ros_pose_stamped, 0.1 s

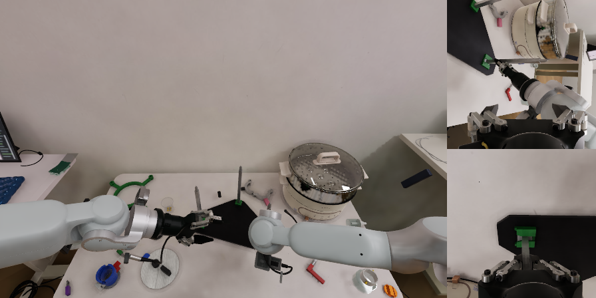R 515 -149 63, 50 -13 -86, 26 97 0, 12. L 397 11 283, 18 -83 -53, 11 -52 85, 90. Camera 100 -9 833, 76 2 -65, 2 -100 -1
right_pose: {position: {x: 0.5149, y: -0.1495, z: 0.0632}, orientation: {x: 0.127, y: 0.956, z: -0.034, w: 0.264}}
right_gripper: {position: 0.0120}
left_pose: {position: {x: 0.3973, y: 0.0107, z: 0.2833}, orientation: {x: 0.870, y: 0.092, z: 0.054, w: 0.482}}
left_gripper: {position: 0.0898}

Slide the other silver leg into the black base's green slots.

right_pose: {position: {x: 0.5149, y: -0.1455, z: 0.0634}, orientation: {x: 0.124, y: 0.956, z: -0.031, w: 0.265}}
right_gripper: {position: 0.0075}
left_pose: {position: {x: 0.3973, y: 0.0106, z: 0.2833}, orientation: {x: 0.870, y: 0.092, z: 0.054, w: 0.482}}
